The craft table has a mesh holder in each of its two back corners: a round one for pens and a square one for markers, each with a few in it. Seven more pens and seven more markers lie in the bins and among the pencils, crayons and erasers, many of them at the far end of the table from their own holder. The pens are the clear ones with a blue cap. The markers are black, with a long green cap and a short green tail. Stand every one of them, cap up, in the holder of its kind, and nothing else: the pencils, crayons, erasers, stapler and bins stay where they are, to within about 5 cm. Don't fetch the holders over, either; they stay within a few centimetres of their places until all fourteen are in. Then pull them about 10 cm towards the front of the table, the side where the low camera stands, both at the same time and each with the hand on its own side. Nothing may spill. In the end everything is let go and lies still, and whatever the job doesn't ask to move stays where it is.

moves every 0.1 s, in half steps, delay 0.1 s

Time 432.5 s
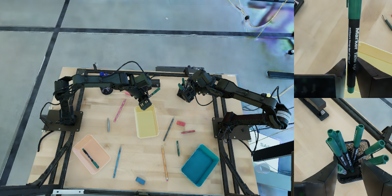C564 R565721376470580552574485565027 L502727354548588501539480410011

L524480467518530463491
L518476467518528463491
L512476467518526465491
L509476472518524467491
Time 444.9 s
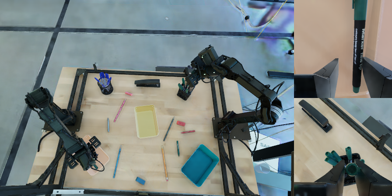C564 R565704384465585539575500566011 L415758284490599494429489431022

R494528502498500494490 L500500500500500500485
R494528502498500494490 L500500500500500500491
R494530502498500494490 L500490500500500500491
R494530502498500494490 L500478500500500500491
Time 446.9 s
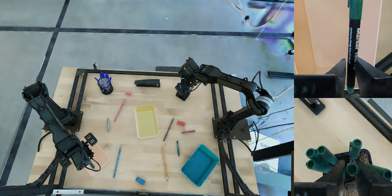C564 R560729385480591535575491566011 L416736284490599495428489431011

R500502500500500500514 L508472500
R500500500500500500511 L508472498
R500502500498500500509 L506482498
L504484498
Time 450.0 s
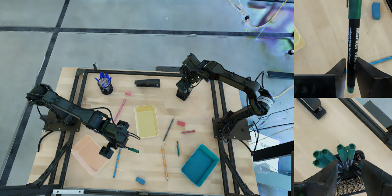C564 R560721386480592534575492566026 L473726292539587469456488411011

L613482607492470460491
L598478613496470460491
L582476618498472462491
L566474617500474466491
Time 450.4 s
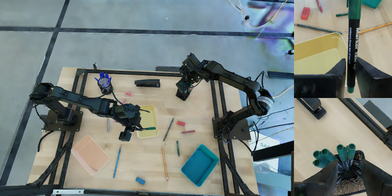C564 R560721386480592535575492566026 L495723313567570476474493404011

L551474610503476470491
L535476596503480474491
L524482581503484478491
L515484561503488484491
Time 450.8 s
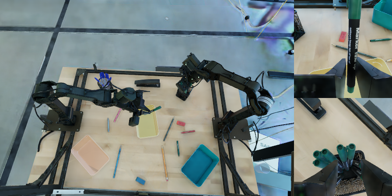C564 R560721385480592534575492566026 L506718336584554490489498401011

L508492534504492492491
L503496512
hold
hold
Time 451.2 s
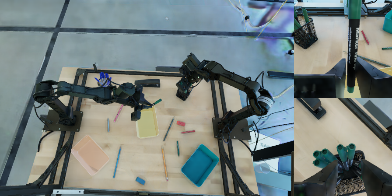C564 R560721385480592534575492566026 L507717340586551494493500400011

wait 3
R486496493502494504500
R449482470509478518500
R405460439516456535500
R375436404518438549500
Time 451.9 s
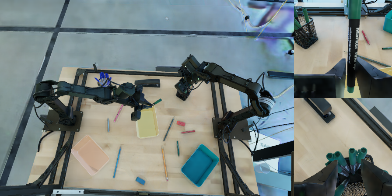C564 R550718380464587535565496575026 L507717340586551494493500400011

R372418374521428557500
R389410351521426557500
R419408348519430555500
R450422370514444545500
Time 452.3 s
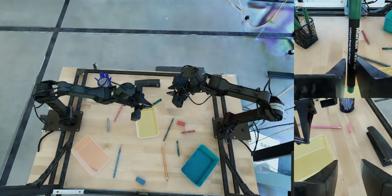C564 R529703357425563519527502596026 L507717340586551494493500400011

R476450417509464530500
R492480466505486512500
R500496492
hold
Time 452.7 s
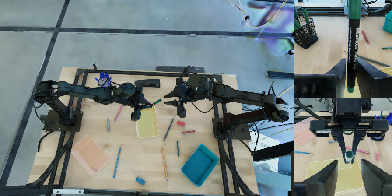C564 R523695343413548505505500600026 L507717340586551494493500400011

hold
hold
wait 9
R492506502
R484512503
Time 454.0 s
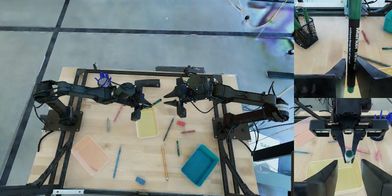C564 R523695343413548505505500600026 L507717340586551494493500400011

R478516503
R478516501
R478516503
R478514501
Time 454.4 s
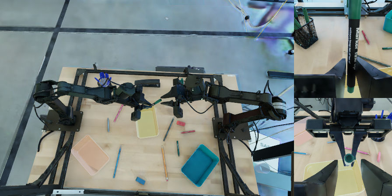C564 R519698343413548505505499600026 L507717340586551494493500400011

R478512501
R478510501
R486506501
R490506500500500500496
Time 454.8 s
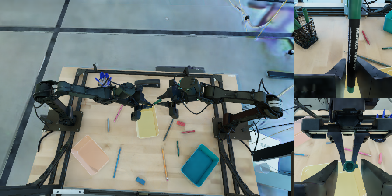C564 R515700343413548505505499600026 L507717340586551494493500400011

R490506500
R492504500500500500475
R496500500500500500477
R498498500500500500489
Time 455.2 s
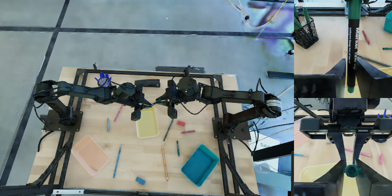C564 R514701343413549505505499600011 L507717340586551494493500400010

R500502500500500500490
R500500500500500500490 L500502500500502500519
R500500500500500500490 L500500498500502500519
L500500500500500500515
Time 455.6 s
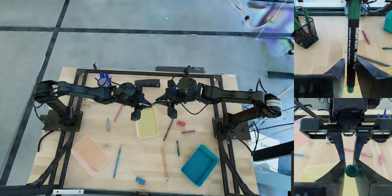C564 R514701343413548505505499600011 L507717340586551493492500400020

hold
hold
hold
R504490500 L496488500
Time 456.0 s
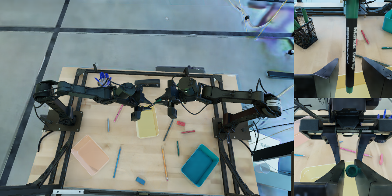C564 R514701343413548505505499600011 L507717340586551493492500400028

R510480500 L490480500
R512474499 L488474503
R512474499 L488472503
R512474499 L488472501
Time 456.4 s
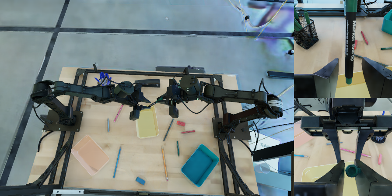C564 R515697343413549505506499600011 L505713340586551493492500400028

R512472499 L488472501
R508484498 L492482500
R504494500 L498492502
hold
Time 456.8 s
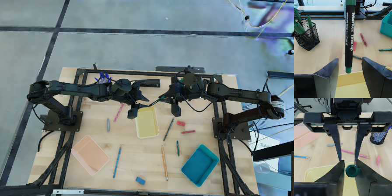C564 R517693343413549505506500600011 L503709340586551493493500400028

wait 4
R504500504500502498490
R515500521498508494490
R530500545496518490490
R549500564493528484490
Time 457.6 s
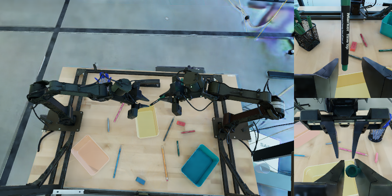C564 R519693346414551507509500600011 L503709340586551493492500400028

R568502575493534480490
R588502580491538476490
R604502577489542475490
R615498569489544475490
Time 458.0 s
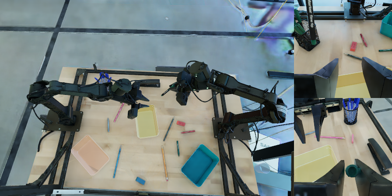C564 R534694361426563524533502595011 L503709340586551493492500400028

R621498554487546475490
R624496540487544475490
R619498524487540477490
R609496511487536481490
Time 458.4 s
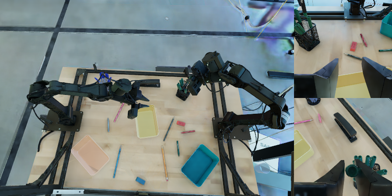C564 R559693371449578537560502580011 L503709340586551494492500400028

R590496504489530485490
R568496499491524488490
R542496496496514492490
R516498497498506498490
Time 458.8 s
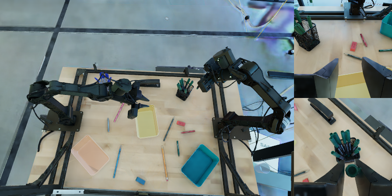C564 R575692371464585540574500567011 L503709340586551494492500400028

hold
hold
hold
hold
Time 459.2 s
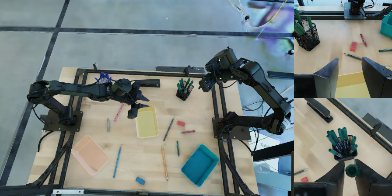C564 R577692371466585540575500566011 L503709340586551494492500400028

hold
R494500510500498500490 L488502505500502504500
R487500519500494500490 L479502511502504508500
R481500523 L475502515504506510500
R481500523 L475502513504506508500
R483502523 L475502513504506508500
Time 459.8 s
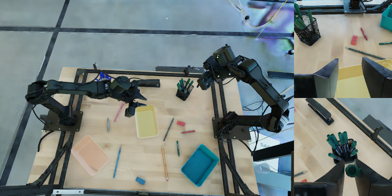C564 R574692375464585539574500568011 L499710343582556492489501401028

R483502523 L475502513504506510500
R483508523 L475502515504506510500
R483508523 L475502513504506508500
R485514521 L475504515504506510500
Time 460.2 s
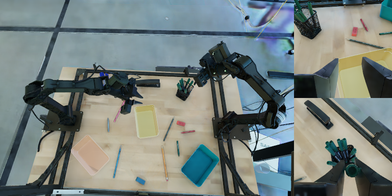C564 R571693379464585539574500567011 L494710345579561490486503401028

R487518519 L475502513504506510500
R489522515 L475500513504506510500
R491524512 L475502513502506508500
R494526506 L475502515504506508500
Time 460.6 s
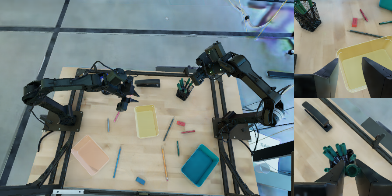C564 R568697383464585539574500567011 L488711348573567488481504402028

R498528504 L475502513504506510500
R500528500 L475502513504506510500
R500528500 L475502515504506510500
R502528500 L475502515504506510500
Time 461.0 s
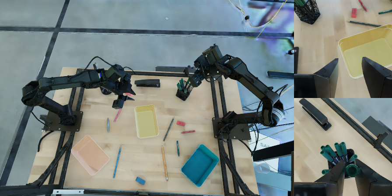C564 R568702383464585539574500567011 L483711351569571487477505403028

R506528502 L475502515504506508500
R508526502500500504490 L475502513502506508500
R510526500500500506490 L475502513504506510500
R508528500500500506490 L475502513504506510500
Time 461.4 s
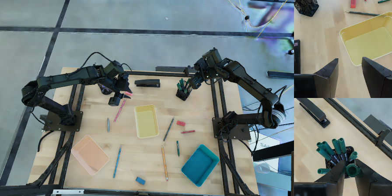C564 R569708383463585539574501567011 L478712354564576486473505404028

R508528502500500506490 L475502513504506510500
R508526502498500506490 L475504515504506510500
R510524502498500506490 L475504515504506510500
R510526500500500506490 L475504515504506510500
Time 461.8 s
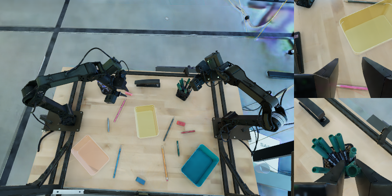C564 R571713383460583538574505567011 L473712357558580486468506405028

R508526500500500506490 L475502513502506510500
R508526500500500506490 L475502515504506508500
R508526500500500506490 L475502515504506508500
R510526502500500506490 L475504513504506510500
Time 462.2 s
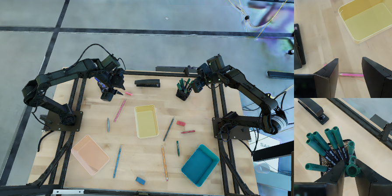C564 R573719383456581538574508567011 L468713360552584485464506407028

R508528502 L475504513504506510500
R506528500498500506490 L475504515504506510500
R506528500500500506490 L475502515504506510500
R506526500500500506490 L475502515504504510500
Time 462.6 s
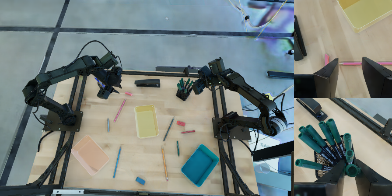C564 R574724383453580538574511566011 L462713363546588485459506409028

R504522500 L475504515504506510500
R502516500 L475504515504506510500
R502516500 L475502515504506510500
R500512500 L475504515504506510500
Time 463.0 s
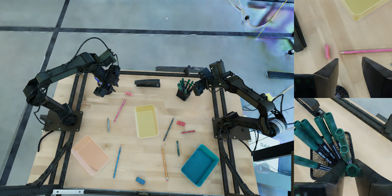C564 R575728383452579538574513566011 L457714366539591486455506411028

R500506500 L475504515504506510500
R500502500500500502514 L475504515504506510500
R500500500500500502511 L475504515504506510500
R500500500500500500509 L475502515504506510500
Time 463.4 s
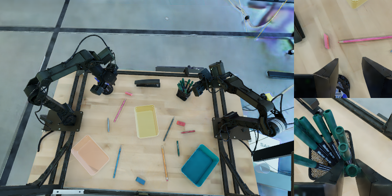C564 R575729383451578538573513567016 L452715368532594487452505413028

L475502515504506510500
R500490498489498486500 L475502515504506508500
R502484492481496475500 L475504515502506510500
R502478492478494469500 L475504515504506510500
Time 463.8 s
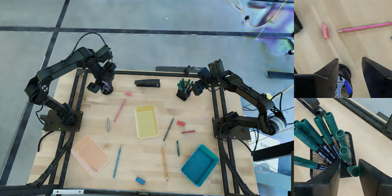C564 R575728383455582534573512567021 L447715372526596488448504415028

R504484492476494467500 L475504515504506510500
R502480494476494467500 L475504513504506510500
R502482492476494467500 L473502515504506510500
R502480492476492469500 L475502515504506510500
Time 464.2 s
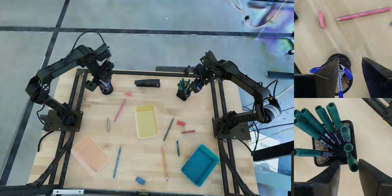C564 R576723381477596516572506569021 L441716375518598490443502418028

R502482492476494469500 L475502515504504510500
R502480494476494467500 L475504515504506510500
R502480494478494469500 L475504515504506510500
R502488496487496481500 L484502509502504506500
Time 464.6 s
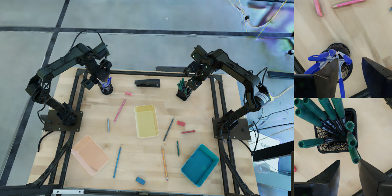C564 R576720379495600501570502572021 L436716377512599492441500420028

R502496498496460492506 L486502509502504504500
R502500500500428498506 L484502509502504506500
R500500500500424500500 L483502511502504506500
R500500500500432500500 L484502509502502506500
